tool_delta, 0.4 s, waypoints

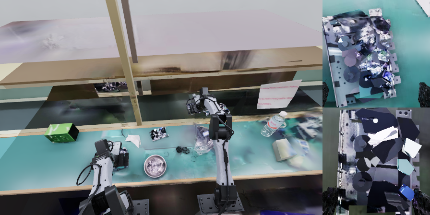R 251 817 745, -14 89 44, 96 1 29, 78. L -264 785 339, 3 90 44, 100 -5 4, 93. Camera 854, -2 72 69, 100 3 0

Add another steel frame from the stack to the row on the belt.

R492498516499499500459 L495485517513488483501
